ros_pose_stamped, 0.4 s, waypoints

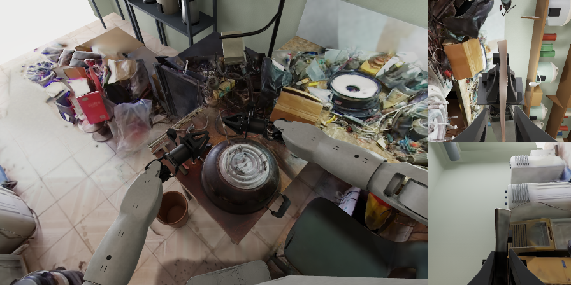R 642 -88 282, 41 91 5, -1 5 -100, 13. L 590 -5 280, 50 -87 -2, 1 -1 100, 26. Base. Head -12 58. Camera 170 46 915, 52 -10 -85, -22 -98 -2
right_pose: {position: {x: 0.6424, y: -0.0882, z: 0.2820}, orientation: {x: -0.673, y: 0.155, z: -0.143, w: 0.709}}
right_gripper: {position: 0.0134}
left_pose: {position: {x: 0.5904, y: -0.0046, z: 0.2802}, orientation: {x: 0.688, y: 0.183, z: 0.180, w: 0.678}}
left_gripper: {position: 0.0256}
base: {forward: 0.0000, left: 0.0000, turn_left: 0.000}
head: {pan: -0.211, tilt: 1.011}

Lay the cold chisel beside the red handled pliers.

right_pose: {position: {x: 0.6424, y: -0.0883, z: 0.2820}, orientation: {x: -0.677, y: 0.154, z: -0.141, w: 0.706}}
right_gripper: {position: 0.0000}
left_pose: {position: {x: 0.5950, y: -0.0052, z: 0.2814}, orientation: {x: 0.686, y: 0.188, z: 0.186, w: 0.678}}
left_gripper: {position: 0.0420}
